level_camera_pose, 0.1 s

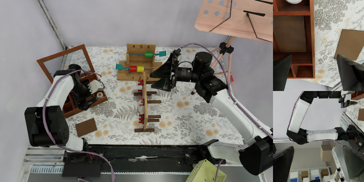R 72 545 364, -97 12 19, 14 99 9, 86. L -278 798 388, 19 98 10, 46 0 -89, 84. Camera 896, 1 87 50, 100 -1 0
R518636341403512519514599509086 L430699347519598510546500411084

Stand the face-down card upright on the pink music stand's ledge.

R518636341403512519514599509087 L432703331504600505544503410085
